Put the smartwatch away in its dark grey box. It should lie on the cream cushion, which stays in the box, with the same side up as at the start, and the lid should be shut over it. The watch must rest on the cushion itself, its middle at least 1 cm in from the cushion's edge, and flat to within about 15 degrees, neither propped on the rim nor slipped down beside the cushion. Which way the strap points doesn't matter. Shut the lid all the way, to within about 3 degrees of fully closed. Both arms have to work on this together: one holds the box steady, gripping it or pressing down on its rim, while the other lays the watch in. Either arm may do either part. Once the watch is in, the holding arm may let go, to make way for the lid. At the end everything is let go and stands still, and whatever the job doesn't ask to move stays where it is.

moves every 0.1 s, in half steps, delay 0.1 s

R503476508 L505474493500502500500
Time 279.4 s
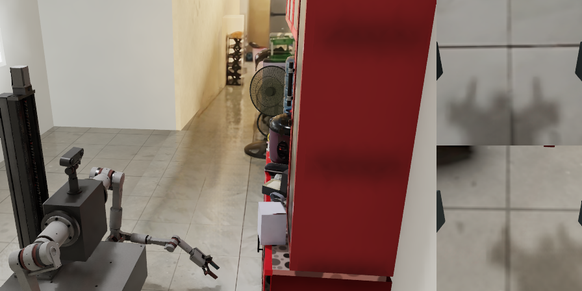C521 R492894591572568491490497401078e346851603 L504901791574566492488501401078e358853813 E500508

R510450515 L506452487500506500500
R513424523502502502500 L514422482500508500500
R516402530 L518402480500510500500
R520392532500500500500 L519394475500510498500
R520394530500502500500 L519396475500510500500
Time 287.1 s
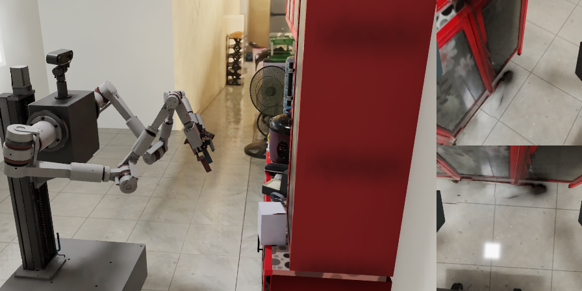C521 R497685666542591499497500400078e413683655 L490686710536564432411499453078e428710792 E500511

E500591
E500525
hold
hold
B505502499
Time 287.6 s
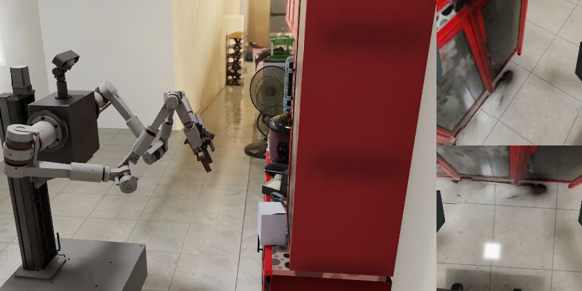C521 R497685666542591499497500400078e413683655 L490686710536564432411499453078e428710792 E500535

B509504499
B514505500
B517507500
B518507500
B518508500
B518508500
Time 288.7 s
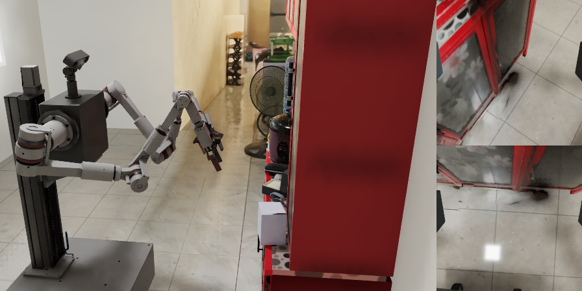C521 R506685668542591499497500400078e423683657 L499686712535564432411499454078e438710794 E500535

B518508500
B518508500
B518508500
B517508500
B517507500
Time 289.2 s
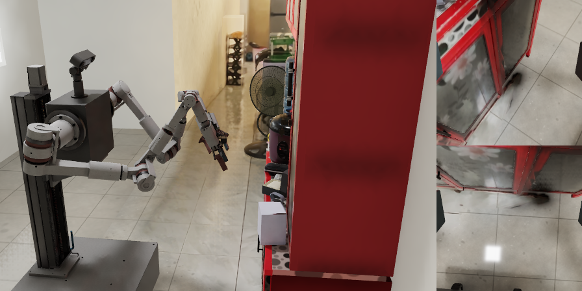C521 R513685670542591499497500400078e429683659 L506686714535564432411499454078e444710796 E500535

B517507500
B518507500
B518508500
B518508500
B518508500
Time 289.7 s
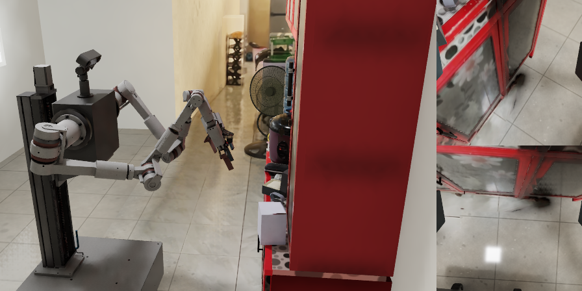C521 R518685671542591499497500400078e435683660 L511686715535564432411499454078e450710797 E500535

B518508500
B518508500
B518508500
B518508500
B518508500
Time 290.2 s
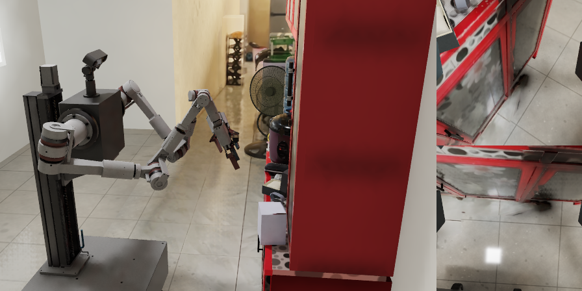C521 R524685673542591499497500400078e441683662 L517686717535564432411499454078e456710798 E500535

B518508500
B518508500
B518508500
B518508500
B518508500
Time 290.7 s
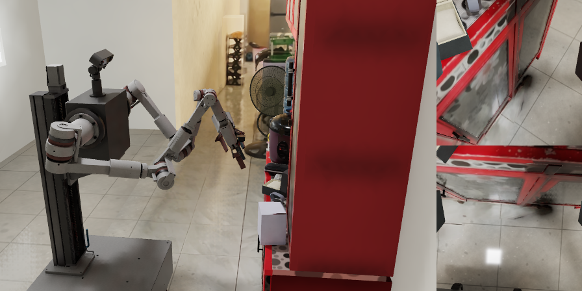C521 R531685674542591499497500400078e447683663 L523686718535564432411499454078e462710800 E500535

B518508500
B518507500
B518507500
B517507500
B517508500
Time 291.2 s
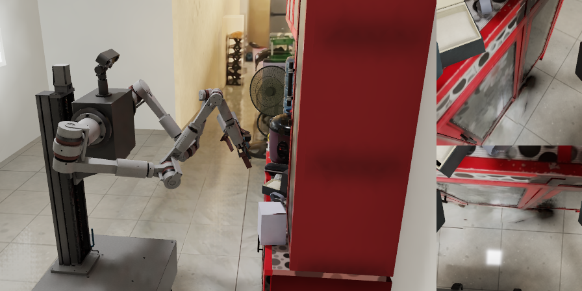C521 R537685676542591499497500400078e454683665 L530686720535564432411499454078e468710802 E500535

B517508500
B518508500
B518508500
B518508500
B518508499
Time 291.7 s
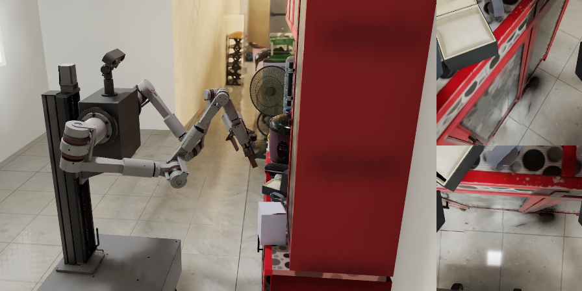C521 R543685678542591499497500400078e459683666 L536686721535564432411499454078e474710803 E500535

B518508500
B518508500
B518508500
B518508500
B518508500
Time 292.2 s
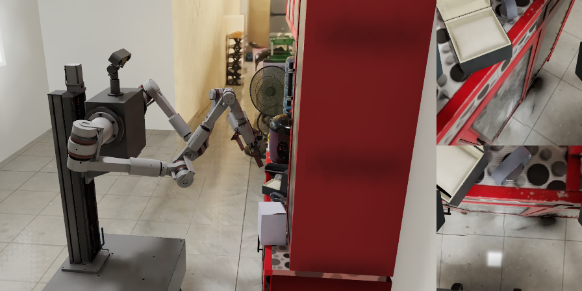C521 R549685679542591499497500400078e466683668 L542686723535564432411499454078e480710805 E500535

B518508500
B518508500
B518508500
B518507500
B518507500
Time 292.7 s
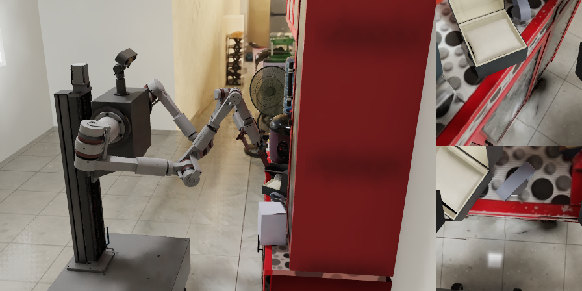C521 R555685681542591499497500400078e472683669 L548686725535564432411499454078e487710806 E500535

B518507500
B518508500
B517508500
B517508500
B518508500
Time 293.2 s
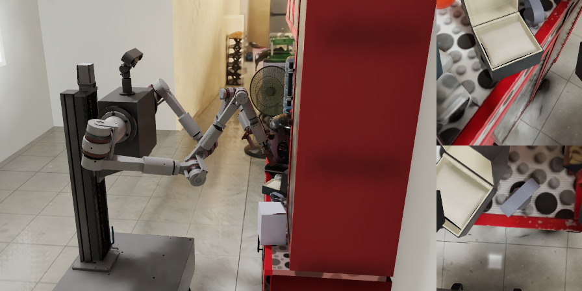C521 R561685682542591499497500400078e477683671 L554686726535564432411499454078e492710807 E500535

B518508500
B518508500
B513506500
B509504500
B504503500
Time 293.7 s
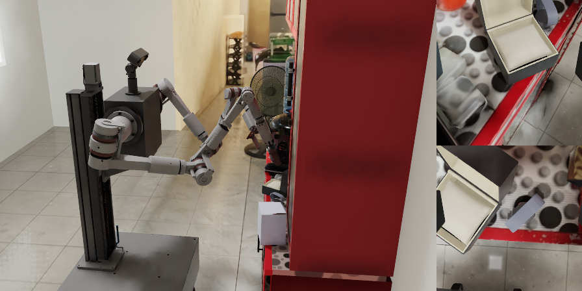C521 R567685683542591499497500400078e483683672 L559686727535564432411499454078e498710809 E500535

hold
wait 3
R493506505499502494495 L501508496500500500492
R485514510498504486495 L503516492498502498492
R487512508499504490500e491540479 L501514494498504500494
R485514508501504490491e494538470 L501514496500504500485
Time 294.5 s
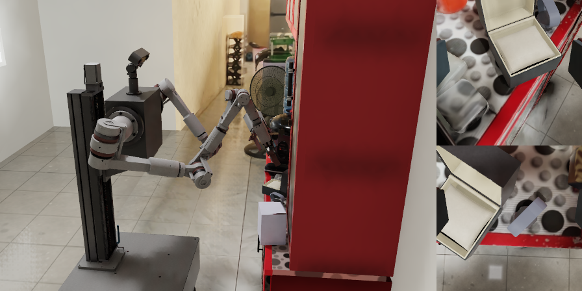C521 R566686684547588497495500400075e482687673 L561687727536563431411500454072e498712809 E500535

R485516506498504484492 L505516493500502498486
R483518508498504484494 L503520492498502500490
R481516512500504486500e481546478 L503520492498504500500
R487514508499504490500e496530466 L503514496
R488512503497504488492 L501514494498502500485
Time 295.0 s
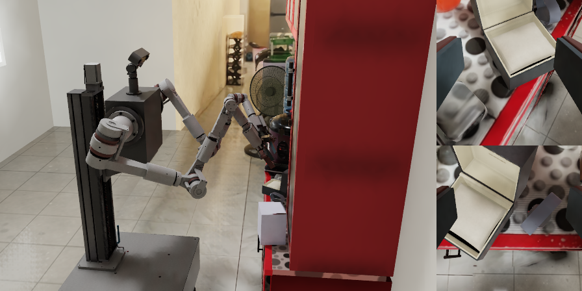C521 R562690689557582496491501400067e477698668 L562692725534562429410500457057e495714810 E500535

R485514510498504486492 L503516492498504500485
R481518512500504486494e481540474 L503520494498504500491
R479518513500504484500e483538464 L503518492498504498500
R488514503497502488500 L501514494
R487514506499502490492 L501514496500502500486
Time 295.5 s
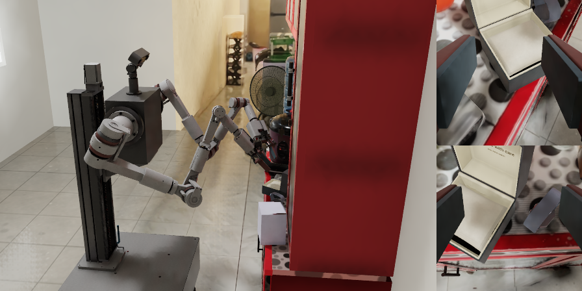C521 R558693690567573492486502401059e473708662 L563696723532560427408500460042e493717811 E500535

R483516510500504486492 L503518494500504500486
R481520510498506486495e486528468 L503518492498504500491
R481518510498506486500e493522461 L503518492
R489510505497502488500 L501514496500502500500
R492516503499502490493 L501512494498504500485
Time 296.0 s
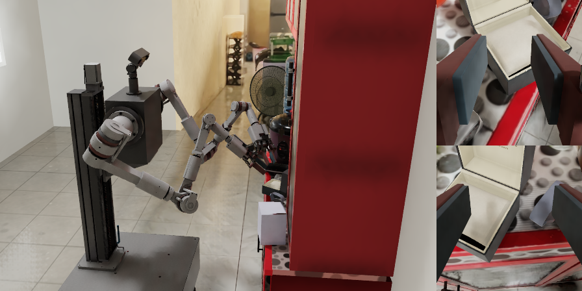C521 R554698693576564488482502402052e468716656 L563701721530560425407500463028e491719812 E500535

R494524501500504488493 L503516494498504500485
R494528499499504488495e489520461 L503518494500502500491
R494526499499504490500e495514458 L503514494498502498500
R496522497497502490500 L501514494
R498514498499502492500 L500510496
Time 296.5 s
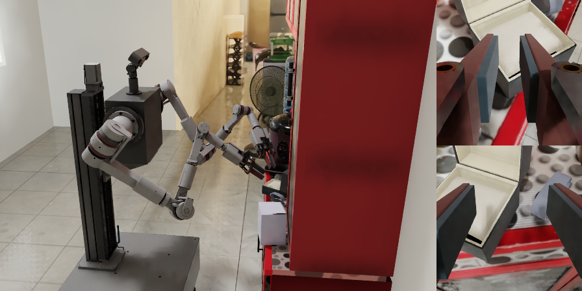C521 R552703693582555485479504402046e463721649 L564705719528558424406500465014e489720812 E500535

R502514498 L501506496500502500486e503498508
R505512493e505498479 L501506496500504500486e503498508
R507512491e509496475 L502508498500502500495
R507508491 L502506498
R505508493 L500506498
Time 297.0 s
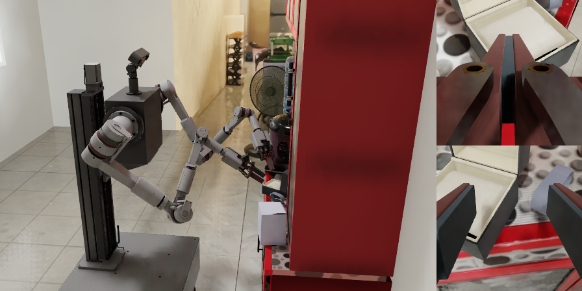C521 R552707692583553485479505402046e462723645 L564707718527558423406500467000e489721813 E500535

R505508495500500498500 L502504498
R505508495 L502504498500502500500
R503508496 L500504498
R503508496e506496485
R503508496e508496485 L500502498
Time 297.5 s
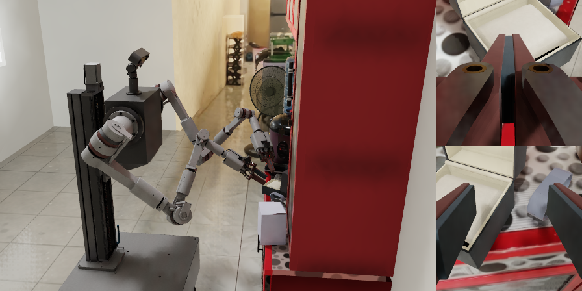C521 R554709691584552484479505402046e461724643 L565709718526558423405500468000e488721813 E500535

R503504494 L502504498498502500500
R503504496 L502504498
R503506496500502498500 L502504500
R503506496 L500502498
R503506496 L500504498
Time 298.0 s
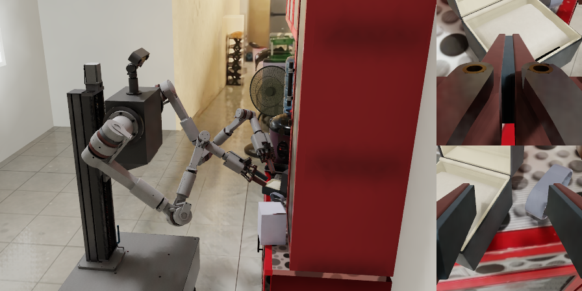C521 R555710690584551484479505402046e462724640 L565710717526557422405500469000e488721813 E500535

R503506496
R504506498 L500502498
R502506498 L502502498500502498500
hold
hold
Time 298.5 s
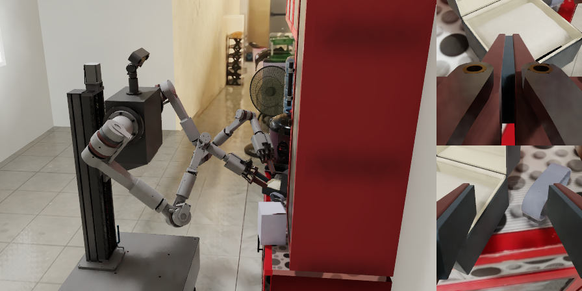C521 R556711689585551484478505403046e461725639 L565710717526557422405500469000e488721813 E500535

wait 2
R505508493 L500504500
R510516487 L500510500
R512520482 L498512500
R510520483500500498500 L500510500
R508516485 L500508498
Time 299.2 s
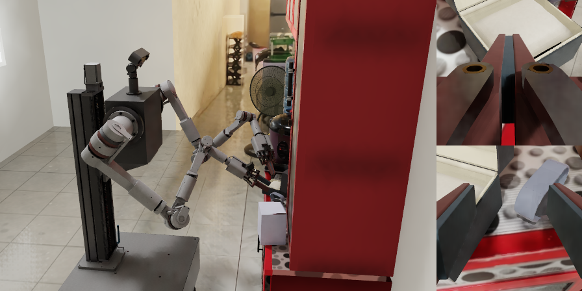C521 R558715686585550484478505402046e460726636 L565712716525557422405500469000e487722813 E500535

R508518487 L500508498
R510518487 L500508500
R510516487 L500508500
R511514489 L500508500
R509512491 L500508500
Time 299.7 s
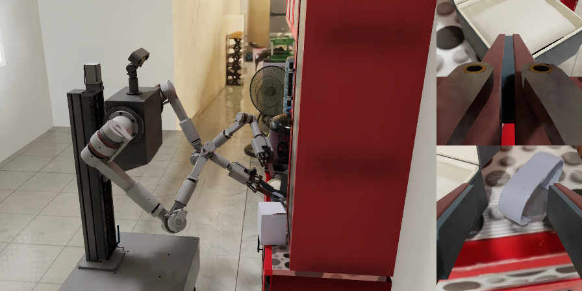C521 R560719683585550484478505402046e458727633 L565714716525557422405500469000e486723813 E500535

R509512491 L500506500
R507510491 L500504500
R505508493 L500504500
R505508495 L498504500
R507508493 L498504500
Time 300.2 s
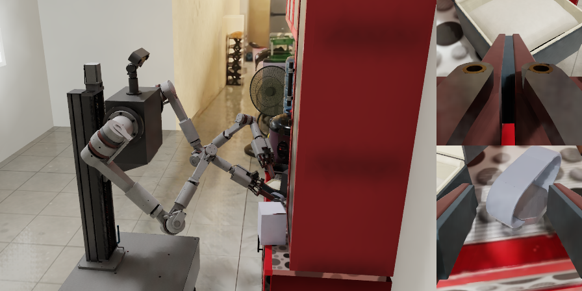C521 R563722681585550484478505402046e457728630 L565716716525557422405500469000e485724814 E500535

R505506493 L500504500
R505506495 L500502500
R505506495 L500502500
R503506496 L500504500
R503506496
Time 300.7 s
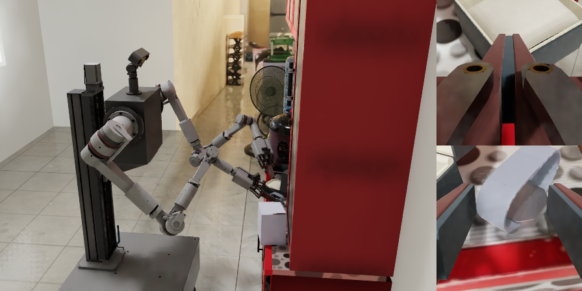C521 R564723680585550484478505402046e456728629 L565716716525556421405500469000e485724814 E500535

R505506495 L500504500
R504502498
R502502498
R503504496 L500504500
R503506496 L500504500
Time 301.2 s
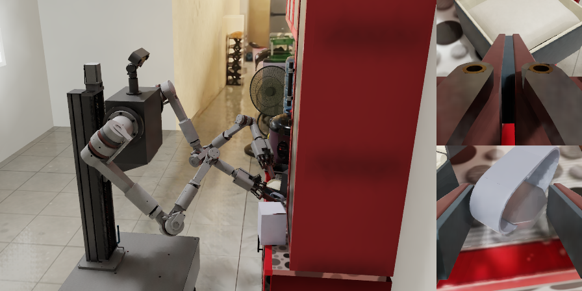C521 R565724679585550484478505402046e456728628 L565716716526556421405500469000e484724814 E500535

R503506496 L500504500
R505506495 L500506500
R503504496 L500506502
R502500498500498500476 L498504502
R500500498500500500476
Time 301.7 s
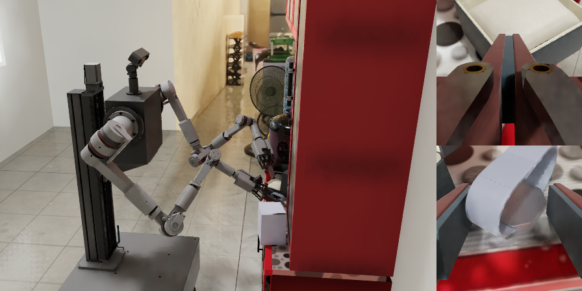C521 R566725679586549484479505402042e456728627 L566716716526555421405500469000e484724814 E500535

R500500498500502500484
R500502500500500500484
R500502500500500500484
hold
hold
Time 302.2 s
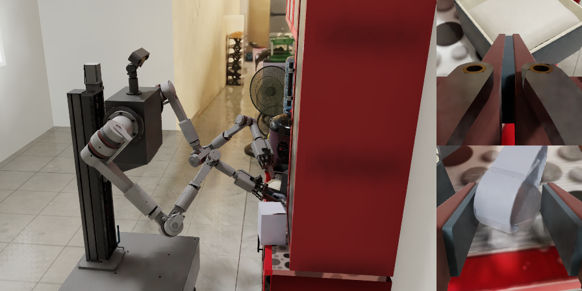C521 R567725678586549484479505402038e456728627 L566716716526555421405500469000e484725814 E500535

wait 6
R498490500
R496478500 L500504500
R494468503 L500504500
R491464505 L500504502
R497478504 L498504500
R500492502
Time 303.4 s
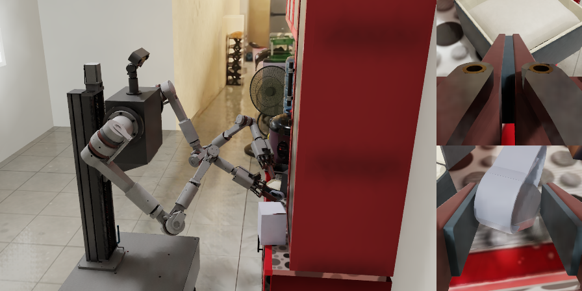C521 R564722678585550483478504402038e457727628 L566716716526555421405500469000e484725814 E500535

hold
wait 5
R493484509
R484470518500498500490
R475452529500494500490 L500504502
R470440534500494500490
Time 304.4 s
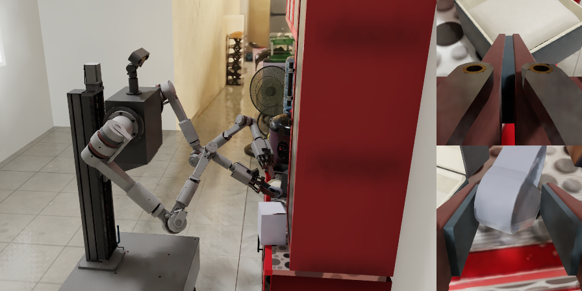C521 R563718680585551484479504402037e459726630 L566716716526555421405501469000e484725814 E500535

R480458535500490498490
R492482531500486498490
R493492525498486500490
R493492525498486500490
R495492523500488500490
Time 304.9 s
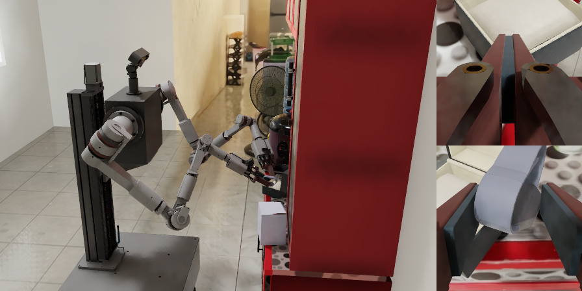C521 R558709690586550494491503400037e462724633 L566716716526555421405500469000e484725814 E500535

R495494523498486500490
R497496527498484500490
R497496527498484500490e494504499
R497496527498484500490e494504501
R498498518500490500490
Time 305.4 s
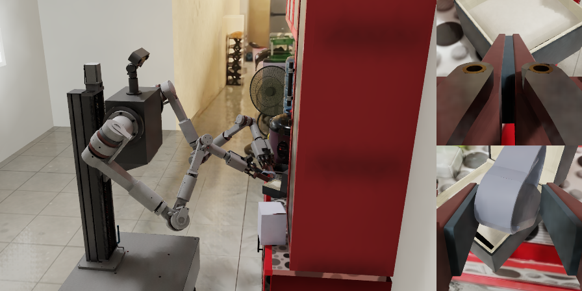C521 R557707697586550505505501400037e462724631 L566716716526555421405500469000e484725814 E500535

R509502511500490500490
R520502512500486500490
R521504507498486500490
R521504507498488500490
R519502508498490500490
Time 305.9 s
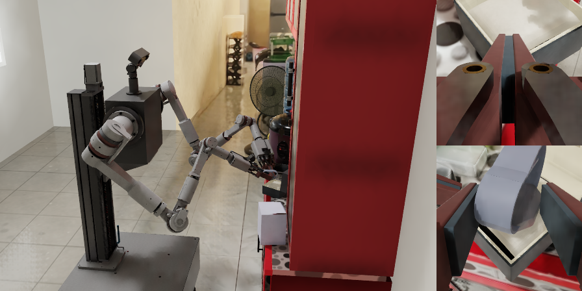C521 R560708702585550517519501402037e462724628 L566716716526555421405500469000e484725814 E500535

R512502502498494500490
R508506501500496500490
R508510503500496500490
R508512501500496500490
R506512501 L498504500
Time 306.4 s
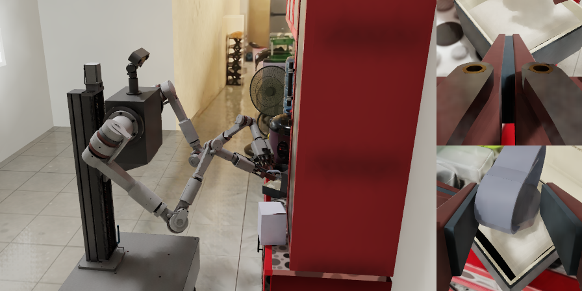C521 R563709703584550521524500403037e463723625 L566716716526555421405500469000e484725814 E500535

R506510501500496500490
R506508503
R506508499498498502490
R504506501
R506506501500498500490
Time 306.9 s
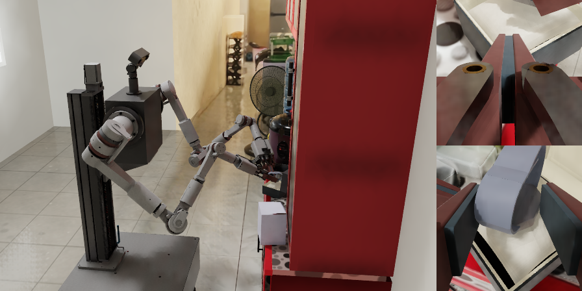C521 R565711703583551524527500404037e462723623 L566716716526555421405500469000e484725814 E500535

R504506501500496498490
R504508501
R504508500500498500490
R504506500
R502508500
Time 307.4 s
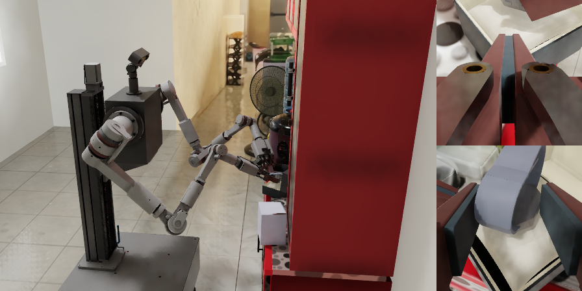C521 R567712704583550525529500404037e462723622 L566716716526555421405500469000e484725814 E500535

R500508500
R500510500
R500506500
hold
hold
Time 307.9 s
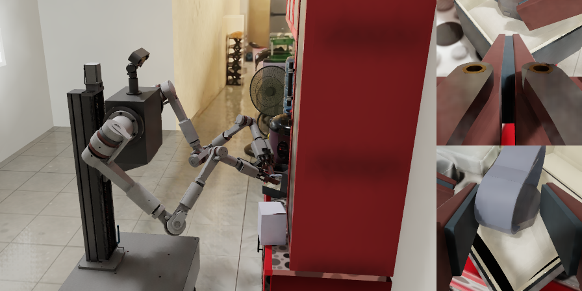C521 R566714704583550526530500405037e461724622 L566716716526555421405500469000e484725814 E500535

L500504502
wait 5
R500500500500498500514
R500500500500498500509
R502500498500500500506
hold
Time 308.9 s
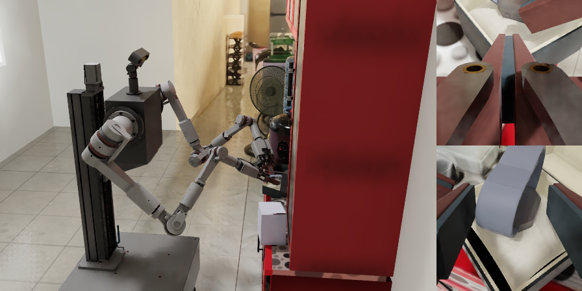C521 R567714704583550526530500405046e461724621 L566716716526555421405500469000e484725814 E500535

hold
hold
R498488502
R496476502
R496474502
R498470502500500502500 L498498500
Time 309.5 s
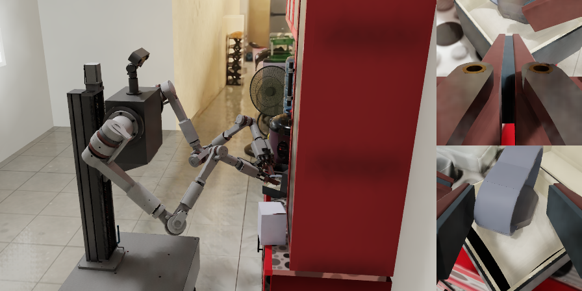C521 R566713703582551526530500405046e462723622 L566716716526555421405500469000e484724814 E500535

R499470504498502502500 L498492500
R499468504498502502500 L500490500
R497470504 L500488500
R500470502500502502500 L500486500
R500480502e507496523 L500490500
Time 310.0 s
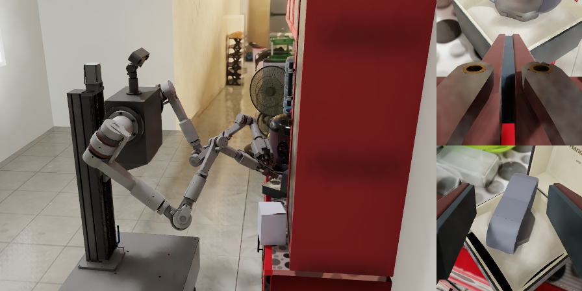C521 R565706704581553524529499404046e468718626 L565716716525557422405500469000e485724814 E500535

R502472504500506512500e524478547 L498468514502500502520
R502464502497512525500 L493446527504500503520
R505464505498508516500 L497452525504500501535
R505476505499504510500 L501470520504500499522
R502486500498506512500e514480547 L500478518504500499513
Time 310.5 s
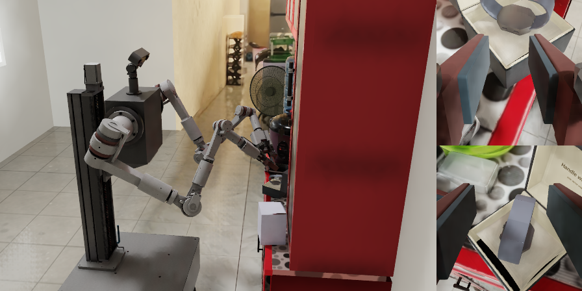C521 R566699704575564518523501403046e476710637 L564708720524560423405499470031e490719815 E500535

R502482502497506510500e512480551 L498480518504500501500
R501488506501504508500 L498482514
R502490502499504508500 L500482512502500500520
R502488500497504510500 L498484512504500501520
R502486502499504508500 L500484514504500501513
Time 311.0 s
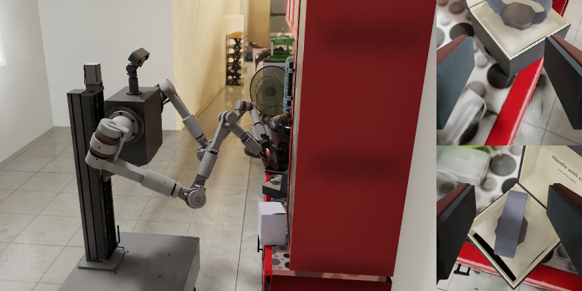C521 R566697703569571513517501402046e479705644 L563704724523562425405499470045e494717816 E500535

R502488502499504506500e506486530 L500484512
R502490502499504506500e502488530 L500486512502500500500
R501492504501502506500 L499486510
R500494502501502504500 L499488508502500500500
R500494500499502504500 L499492506502500502521
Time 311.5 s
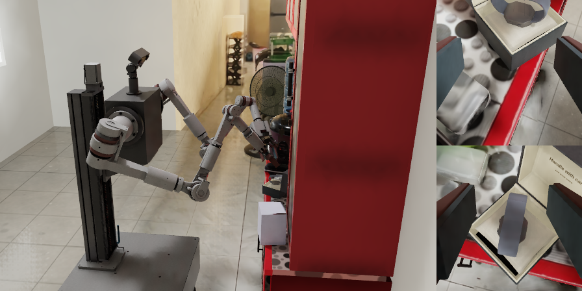C521 R566694704565576510514501401046e482700650 L563700728523565427405499470057e497713817 E500535

R502494500499502506500 L499492506502500502521
R502494500 L501490508502500500514
R500494502501502504500e500492518 L501490506
R502494502e501490520 L499492506
R500494502499500504500 L499494506
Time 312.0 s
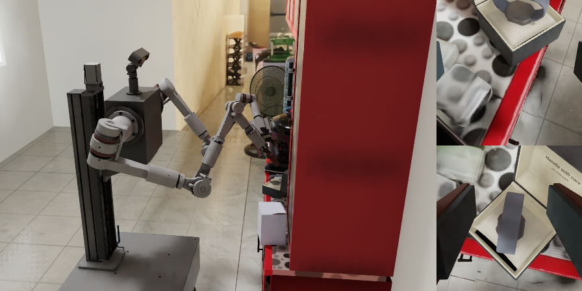C521 R567693703562578508511501401046e484697653 L562698730522566428405499470077e498712818 E500535

R500496500 L501494504502500500500
R502494500500502502500 L501494504
R502496500501504504500 L499492506
R500496502 L499492506502500502500
R500494502498500502500 L499492506
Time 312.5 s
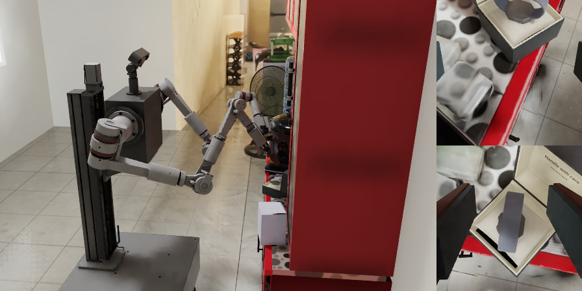C521 R567692704559581507510501401046e485694655 L562696731522567429405499470077e499710818 E500535

R502494500499502504500 L501492504
R502494500 L501494504
R500496500500502502500 L499494506
Re498496512 L501496504
Re497500510
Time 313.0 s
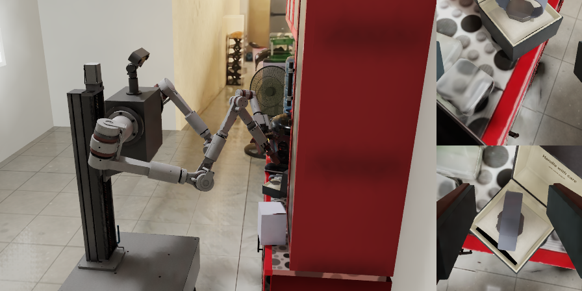C521 R567691703557582505508500400046e486692656 L562695732522567429405499470077e500709819 E500535

hold
hold
hold
R509498493500500502482
R518496486500500502482
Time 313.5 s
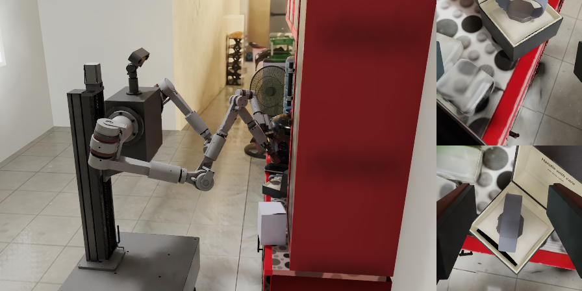C521 R567690703557582505508500400042e486691657 L562695733522567429405499470077e501709819 E500535

R522496485500500500489
R522496483
R516498486
R516498486498500500483
R520498483498500500483
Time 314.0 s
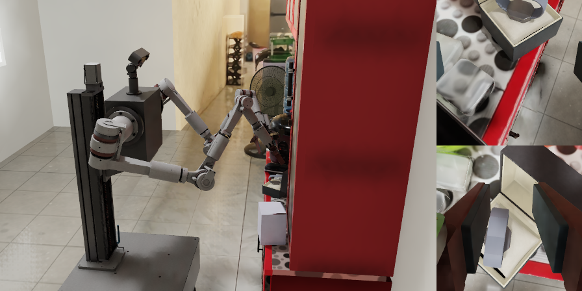C521 R572690700556583505508500400025e487689655 L562695733522567429405499470077e501709819 E500535

R522500483500500500489
R522500483
R522500483e501498504
R515500488e497500508
R513504490500500500489
